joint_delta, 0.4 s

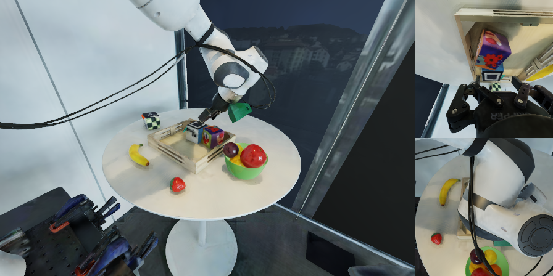R joints -26 41 15 -85 29 114 -115, 691 -42 113, 3 59 -81, -100 5 0, 88. Camera 155 -410 397, 72 48 -49, 57 -82 3

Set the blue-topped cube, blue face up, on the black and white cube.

R504510495513503492498499
